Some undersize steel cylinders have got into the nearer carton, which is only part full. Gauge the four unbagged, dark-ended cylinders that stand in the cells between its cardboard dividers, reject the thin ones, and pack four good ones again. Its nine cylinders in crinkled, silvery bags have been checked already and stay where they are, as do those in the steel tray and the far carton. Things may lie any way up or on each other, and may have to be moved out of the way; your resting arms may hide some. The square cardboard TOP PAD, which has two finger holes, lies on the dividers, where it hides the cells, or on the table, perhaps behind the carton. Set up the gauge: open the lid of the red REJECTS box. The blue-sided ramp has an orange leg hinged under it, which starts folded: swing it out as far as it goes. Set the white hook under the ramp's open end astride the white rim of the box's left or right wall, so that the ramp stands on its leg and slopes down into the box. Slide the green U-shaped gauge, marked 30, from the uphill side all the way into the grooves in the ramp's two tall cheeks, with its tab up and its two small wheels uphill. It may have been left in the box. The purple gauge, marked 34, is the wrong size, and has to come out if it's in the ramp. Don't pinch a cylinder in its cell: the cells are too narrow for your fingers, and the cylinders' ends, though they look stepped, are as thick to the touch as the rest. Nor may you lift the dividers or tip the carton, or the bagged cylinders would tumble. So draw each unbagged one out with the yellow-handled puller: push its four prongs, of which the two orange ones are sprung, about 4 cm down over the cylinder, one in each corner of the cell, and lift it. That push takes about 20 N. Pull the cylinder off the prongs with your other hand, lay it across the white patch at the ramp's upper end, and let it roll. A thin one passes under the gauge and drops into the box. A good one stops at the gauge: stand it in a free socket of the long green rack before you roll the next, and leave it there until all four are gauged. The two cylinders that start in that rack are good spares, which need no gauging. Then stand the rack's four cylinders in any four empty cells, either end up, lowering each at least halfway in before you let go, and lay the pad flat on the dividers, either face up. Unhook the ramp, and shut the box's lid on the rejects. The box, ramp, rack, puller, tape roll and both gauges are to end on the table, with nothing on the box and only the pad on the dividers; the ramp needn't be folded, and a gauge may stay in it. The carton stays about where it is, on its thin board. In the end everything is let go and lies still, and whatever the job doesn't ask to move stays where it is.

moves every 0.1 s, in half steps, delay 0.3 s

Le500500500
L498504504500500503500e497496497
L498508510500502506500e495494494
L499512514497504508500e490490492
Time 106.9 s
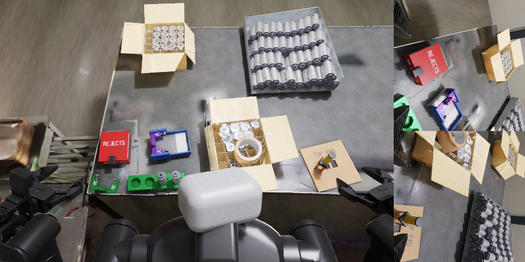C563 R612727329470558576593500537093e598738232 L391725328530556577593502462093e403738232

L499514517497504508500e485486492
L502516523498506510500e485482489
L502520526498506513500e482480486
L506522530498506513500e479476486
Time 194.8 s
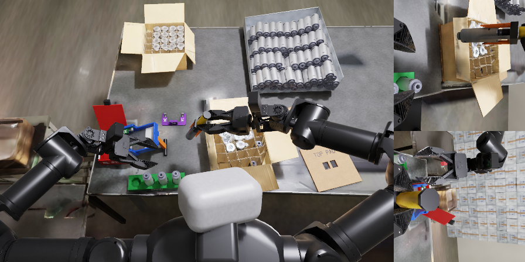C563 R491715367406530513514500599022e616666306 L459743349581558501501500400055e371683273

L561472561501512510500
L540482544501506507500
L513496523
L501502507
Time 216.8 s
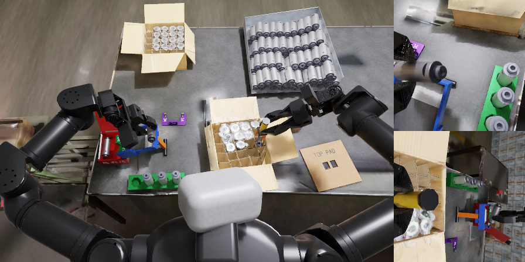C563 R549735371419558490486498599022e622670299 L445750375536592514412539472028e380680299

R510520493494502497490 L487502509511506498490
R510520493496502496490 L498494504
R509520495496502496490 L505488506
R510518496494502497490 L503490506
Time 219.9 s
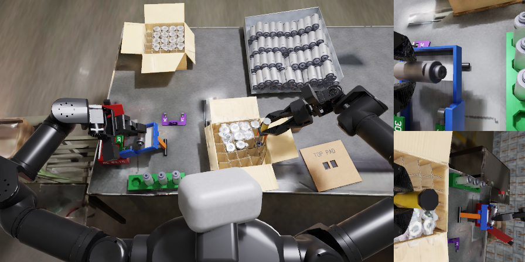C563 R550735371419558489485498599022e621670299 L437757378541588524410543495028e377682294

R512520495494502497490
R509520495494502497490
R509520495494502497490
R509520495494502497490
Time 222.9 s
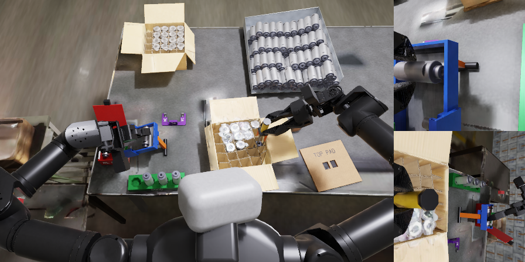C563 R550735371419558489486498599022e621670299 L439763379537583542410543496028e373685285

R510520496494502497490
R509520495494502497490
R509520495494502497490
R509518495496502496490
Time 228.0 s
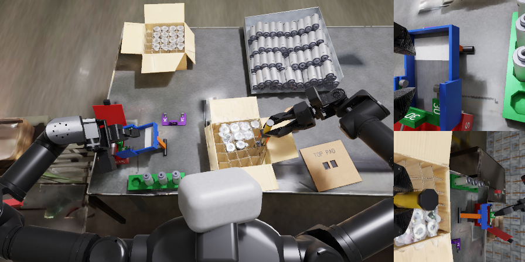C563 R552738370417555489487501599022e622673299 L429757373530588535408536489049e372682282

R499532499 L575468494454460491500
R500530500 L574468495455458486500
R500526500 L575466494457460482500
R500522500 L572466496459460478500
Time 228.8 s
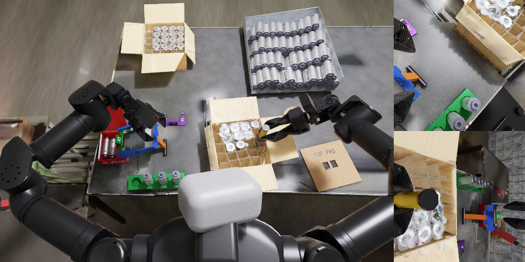C563 R550746370417555489487500599022e620676301 L457744370541591493442520421055e383680303

R500506500 L568468495471460465500
R500506500 L548478494477470475500
R500506500 L531486496485480484500
R500506500 L516492497493490493500
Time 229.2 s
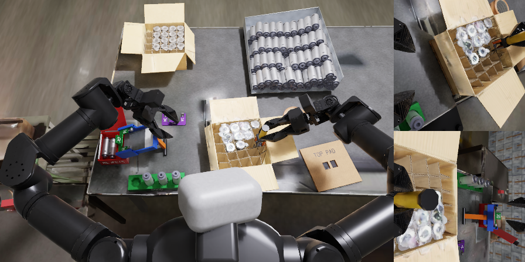C563 R550747370417555489487500599022e620676302 L475735369568572488477506403055e384681305

R501506499
R501506499
R501506499
R501506499
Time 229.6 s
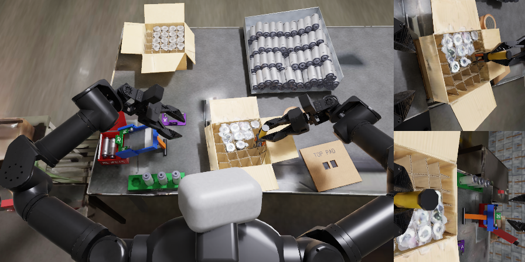C563 R550747370417555489487500599022e620676302 L479733368574567490486501401055e384682305

R501506499
R501506499
R501506499
R501506499
R501506499
R501506499
R501506499
R501506499
R501512499
R503520497
R503528494
R505532493494500497490
R506534492493500495490
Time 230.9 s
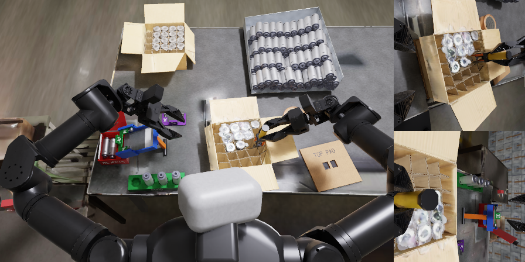C563 R550747370417555489487499599022e620676302 L479733368574567490487501401055e384682304

R508536490496500496490
R506536489
R506532492
R505526493
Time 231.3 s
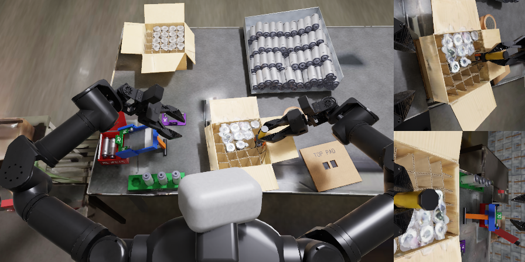C563 R550750370417554489487500599022e619678303 L479733368574567490487501401055e384682304

R505528493
R505526493
R505526493
R505522493
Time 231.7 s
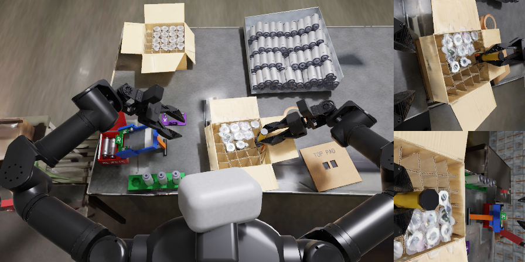C563 R550754370417555489487500599022e619679304 L479733368574567490487501401055e384682304

R506522492496500496490
R503506494
R501492499499500499490
R501468499
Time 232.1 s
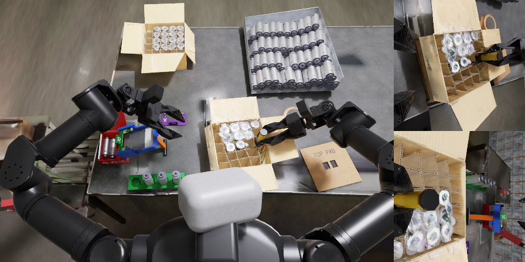C563 R550754370417554489487499599022e619680304 L479733368574567490487501401055e384682304

R501446501
R494412508
R494394508
R494384508506498503490
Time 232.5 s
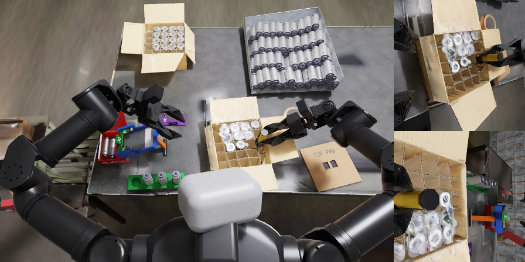C563 R551753369418556488487502599022e619678303 L479733368574567490487501401055e384682304

R494384508506500503490
R493390507506500503490
R493398507506500503490
R476426506504502507490
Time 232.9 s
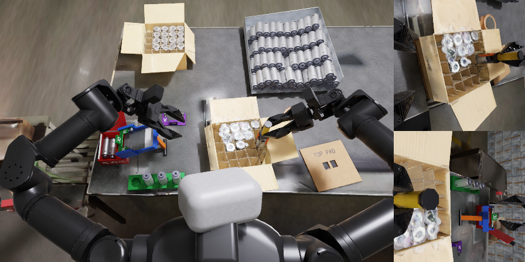C563 R551736369418556488487503599022e622672299 L479733368574567490487501401055e384682304

R459448502504504510490
R425468495502508514490
R398472495502512520490
R380472490502512523490
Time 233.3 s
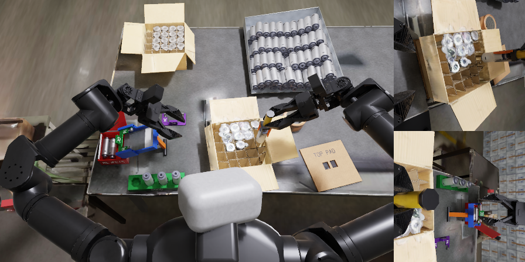C563 R548721370417555490489502599022e623667296 L479733368574567490487501401055e384682304

R375476487500512521490
R370476485502512523490
R370476485502512523490
R376476485502512523490
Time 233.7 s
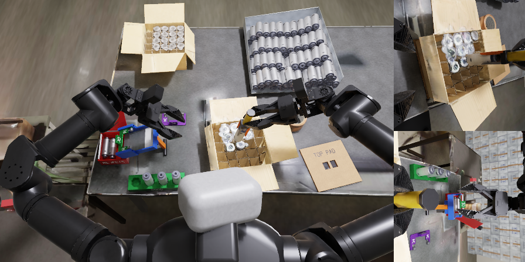C563 R528718370410544500500500600022e623667296 L479733368574567490487501401055e384682304

R379476486502512523490
R409478488502508517490
R435482488501504513490
R468482497502502509490
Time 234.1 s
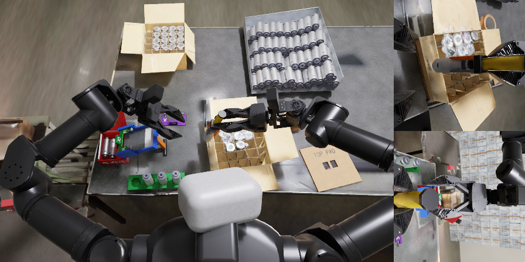C563 R503716368405530511511500599022e620669301 L479733368574567490487501401055e384682304

R487482498
R497482503
R497482503
R496482501
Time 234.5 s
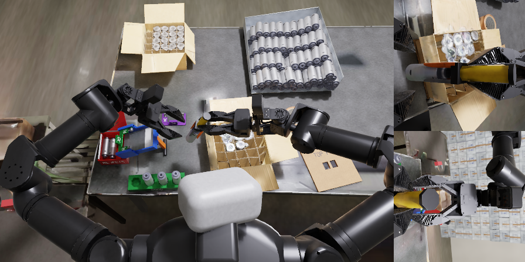C563 R492716367404525514515501599022e617670305 L479733368574567490487501401055e384682305

R496482501
R497482503
R497482503
R496480501
R496480501
R497480503
R497480503
R497480503
R497480503 L519520497500502497500
R497480503 L536538495
R497480503 L543546488497502497500
R497486503 L543542485
R499492501 L525524488497502497460
R500496500 L512508492499504499460
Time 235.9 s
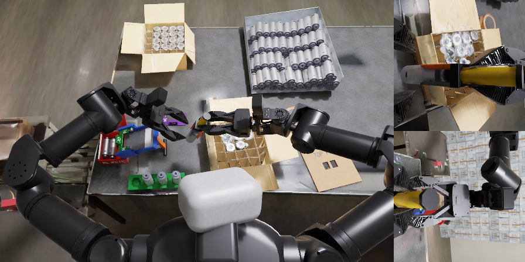C563 R492715367404524514514501599022e617670305 L483737368575566491487501401055e385684306

R500496500 L503500500500502500460
L503500500500500500468
L500500500500500500468
L500500500500500500468
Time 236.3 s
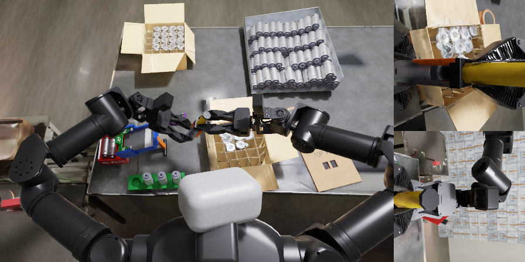C563 R492714367404523514514500599022e617670305 L487741366576564489486500401033e386686307

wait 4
R503484500 L497512500
R507472499 L493522501
R510462499 L489534502
R511460498 L486536502
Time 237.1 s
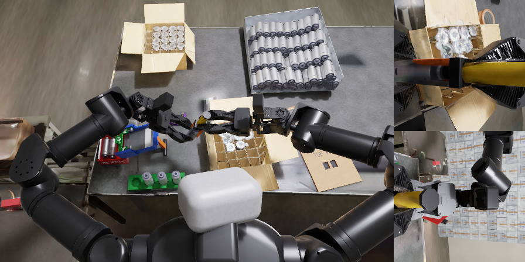C563 R492714367404523514514500599022e617670305 L488741366576564489486500401033e386686307

R517472501 L487528501501502501490
R521490502 L491514502
R542514511497508494490 L477498507510514508490
R560534516496510493490 L464482508518524516490
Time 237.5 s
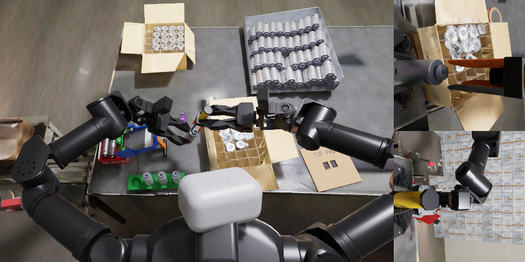C563 R493704366403521514514499599022e619668302 L485748366575565489486500401033e386688307

R592558524495514491490 L454460518529534523490
R613570530495518488490 L444456518533542527490
R624576533495522488490 L439466523537542526490
R622572530495520488490 L438480521540542523490
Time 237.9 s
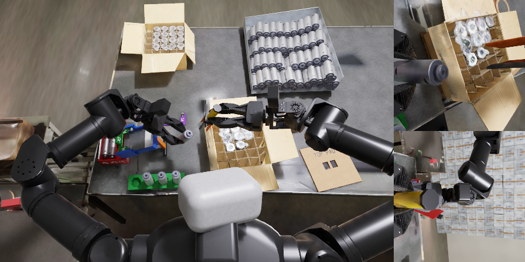C563 R502705368404523517518499598022e623668296 L478749367567573486473506404033e386686307

R625570530492520488490 L435488518540542520490
R626566532493520490490 L432490521540542518490
R632556532493520490490 L434492519542542513490
R634548532492520488490 L434492519542540511490
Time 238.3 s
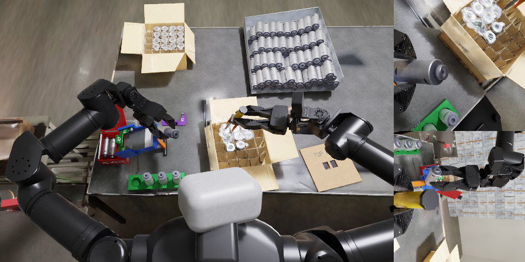C563 R526716374409530529530499595022e629674284 L465745370546588489441522422033e386682307

R636532534492522488490 L437506517541538506490
R634524532493522490490 L441516518542536502490
R634518532493522490490 L440538517540536499490
R637518532491522490490 L440548514538536498490
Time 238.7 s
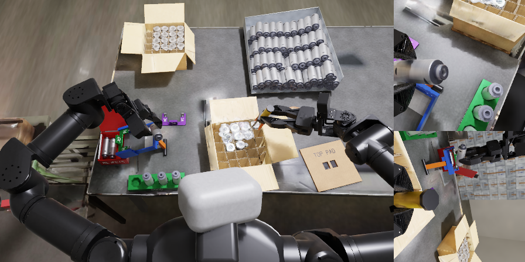C563 R552724380416537539542500591022e632678276 L451746374536593504418534454033e382681302

R637516532492522491490 L453538510528526499490
R637520532493522490490 L471522507517516498490
R629548526491520490490 L493502507509508498490
R621572526490518492490 L498494504
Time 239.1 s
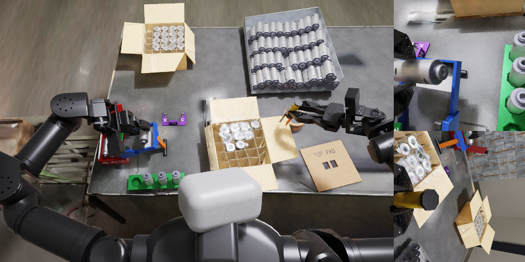C563 R578725387424543549554500584022e633679271 L438755377539590521410542488033e378683296

R601610516489516494490 L503490506
R589636509488514492490 L504492504
R576648501488512492490 L504492504
R572648499488512492490 L504492504
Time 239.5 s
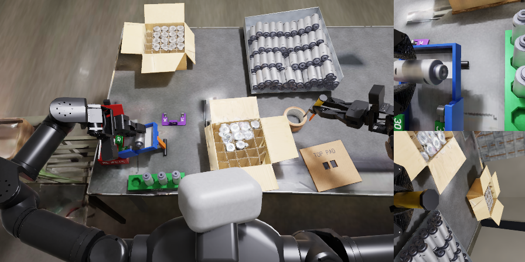C563 R602731394432546557564498577022e632679275 L435757377540589523409542495033e377684294

R557624494486510494490 L504490504
R539596489487506495490 L504490504
R523556490492502497490 L504492504
R512534486494500497490 L504492504
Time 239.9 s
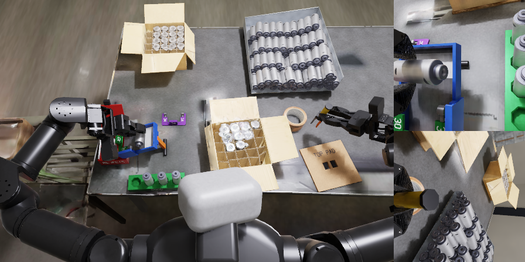C563 R616752398438550561570499572022e629682286 L435757377540589523409542495033e377684294

R506518492 L504490504
R506518492494502497490 L504490504
R508520490493502498490 L504492504
R508516490 L504492504
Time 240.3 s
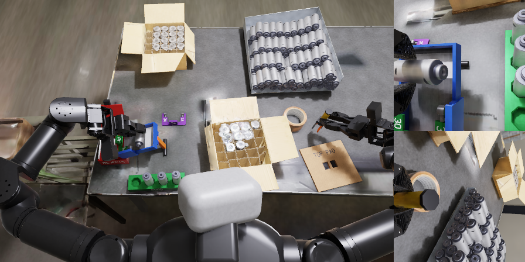C563 R619759398439551561570499571022e627685290 L435757377540589523409542495033e377684294

R508518490 L504490504
R506520492 L504490504
R506520492 L504492504
R505520490 L504492504
